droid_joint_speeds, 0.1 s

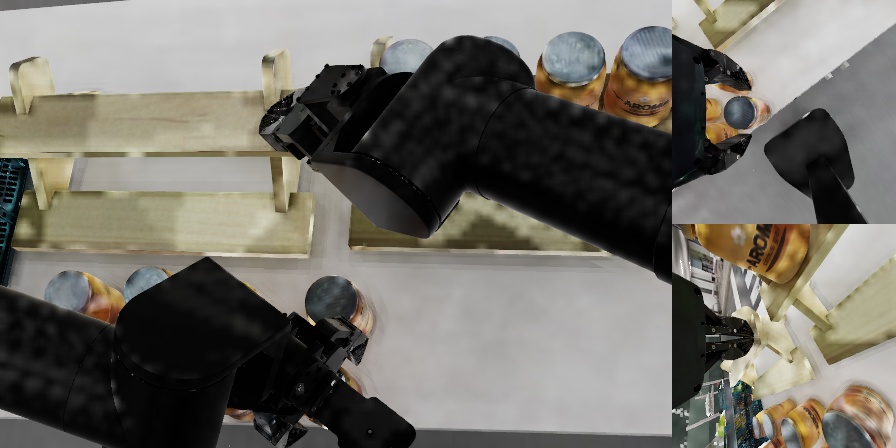R joints -67 -29 90 -80 113 -26 1, 551 20 153, 43 57 -70, -80 60 0, 0. L joints -69 12 -114 -108 1 65 -50, 276 -24 66, 0 0 -100, -80 59 0, 82. Camera 158 -192 853, 35 19 -92, 4 -98 -19

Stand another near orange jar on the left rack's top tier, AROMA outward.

[0.00, 0.00, 0.00, 0.00, 0.00, 0.00, 0.00, 1.00, 0.02, 0.01, 0.00, 0.00, 0.00, 0.00, 0.01, 0.47]
